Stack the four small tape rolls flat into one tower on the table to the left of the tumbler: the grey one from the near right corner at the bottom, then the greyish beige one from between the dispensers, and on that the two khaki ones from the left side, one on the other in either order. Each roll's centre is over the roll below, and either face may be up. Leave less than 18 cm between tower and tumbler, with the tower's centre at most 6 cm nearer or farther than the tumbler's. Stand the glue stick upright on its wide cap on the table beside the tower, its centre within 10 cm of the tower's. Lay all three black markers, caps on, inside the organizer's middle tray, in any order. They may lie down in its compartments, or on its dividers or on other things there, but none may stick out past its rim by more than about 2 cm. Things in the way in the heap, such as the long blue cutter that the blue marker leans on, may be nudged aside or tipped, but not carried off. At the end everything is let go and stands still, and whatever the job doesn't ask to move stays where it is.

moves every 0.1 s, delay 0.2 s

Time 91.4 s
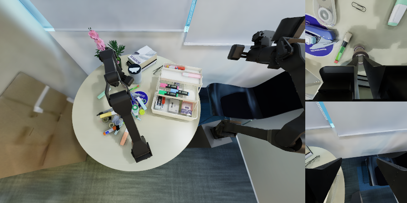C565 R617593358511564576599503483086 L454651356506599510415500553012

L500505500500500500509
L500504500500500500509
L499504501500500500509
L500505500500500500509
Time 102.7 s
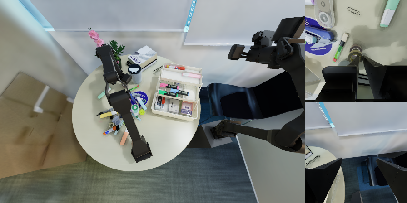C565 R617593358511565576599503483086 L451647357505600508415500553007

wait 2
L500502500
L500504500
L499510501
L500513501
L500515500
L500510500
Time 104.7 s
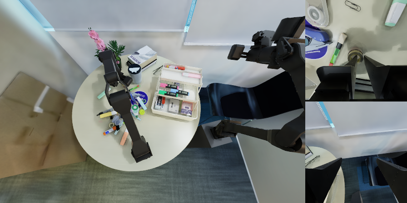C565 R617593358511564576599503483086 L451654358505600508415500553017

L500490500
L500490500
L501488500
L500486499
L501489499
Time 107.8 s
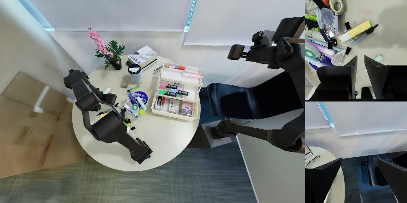C565 R617593358511564576599503483086 L431644312502600509402500518017

L507513454500490500500
L509513459500491500500
L511511465500492500500
L509510473500493500500
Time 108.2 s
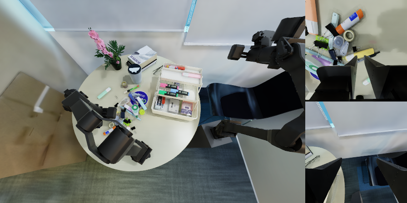C565 R617593358511564576599503483086 L432648292500600509400500504017

L508508481500495499500
L505504489
L502502495
hold
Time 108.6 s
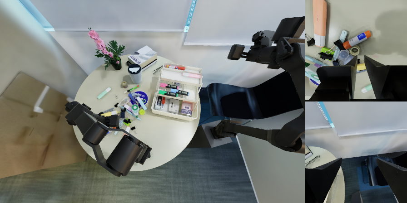C565 R617593358511564576599503483086 L436652282500600509400500495017

hold
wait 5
L501503500
L501506500
L500510500
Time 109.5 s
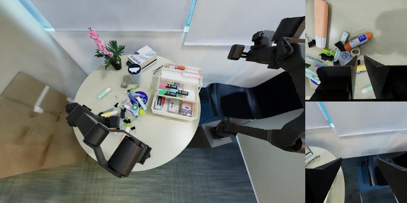C565 R617593358511564576599503483086 L436652282500600509400500495017

L500514500
L500511500
L500509500
L499508500
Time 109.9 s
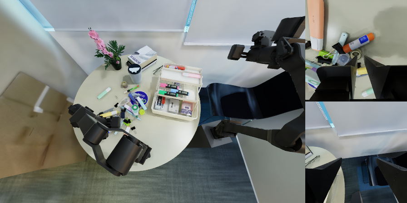C565 R617593358511564576599503483086 L436656282500600509400500495017

L499508501
L498505501
L499502501
hold
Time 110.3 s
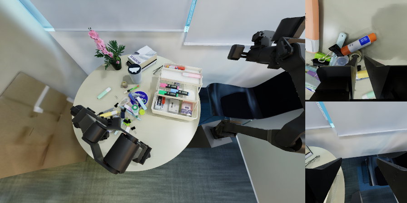C565 R617593358511565576599503483086 L436659282500600509400500495017

L500500500500500501483
L500500500500500501483
L500500500500500500495
hold
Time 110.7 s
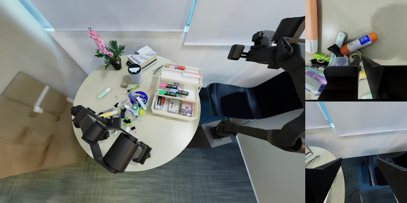C565 R617593358511564576599503483086 L436660282499600510400500495005

hold
L499498500
L500496500
L500491500
L500487500
L500490500
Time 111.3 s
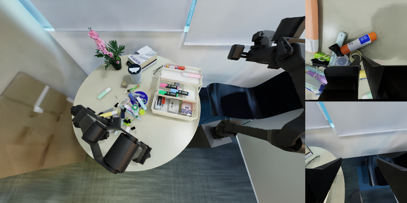C565 R617593358511564576599503483086 L436659282500600510400500495004

L500489500
L500486499
L500484499
L501485500
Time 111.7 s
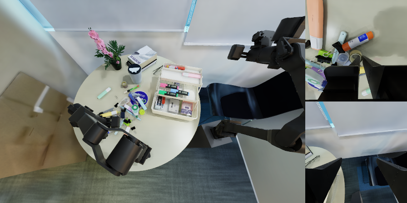C565 R617593358511564576599503483086 L436654282499600510400500495004

L500486500
L500491500
L500497500
hold
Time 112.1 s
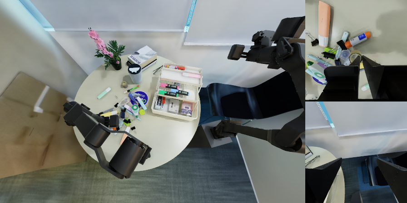C565 R617593358511564576599503483086 L436649282500600510400500495004

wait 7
L499499502
L496496509500502500496
L493493518500504500496
L491490528500507500496
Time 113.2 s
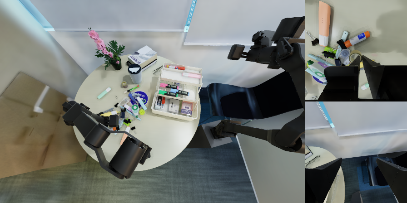C565 R617593358511564576599503483086 L436648283499600510400500496004

L490488536500509500496
L490487544500510500496
L493488550500511500496
L496489556500512500496
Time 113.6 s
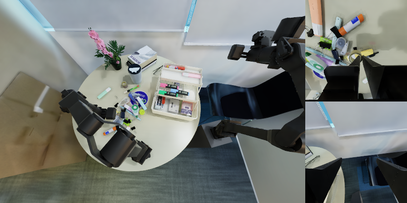C565 R617593358511564576599503483086 L432644295500600510400500506004

L501490560500513500496
L507493562500513500496
L512496561500513500496
L518498560500513500496
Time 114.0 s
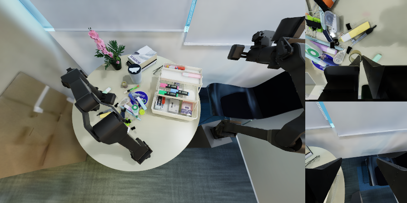C565 R617593358511564576599503483086 L431640318502600510403500523004

L523500556500513500496
L526502551500512500496
L527504543500510500496
L526505536500509500496
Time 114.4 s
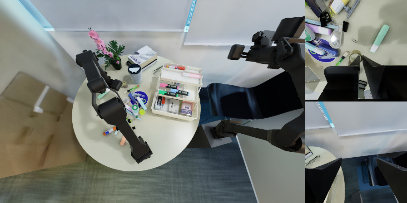C565 R617593358511564576599503483086 L439640341504600509409500541004

L523505529500508500496
L518504520500506500496
L511503511500503500496
L504502504
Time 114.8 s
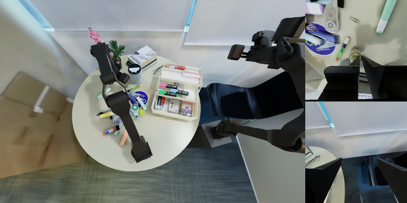C565 R617593358511564576599503483086 L450642355505599509414500551004

hold
hold
hold
hold
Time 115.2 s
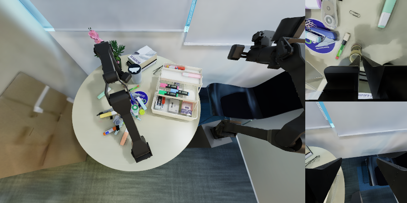C565 R617593358511564576599503483086 L451643357505599509415500553004

L500502501
L499504502
L499509501
L500512501
L500514500
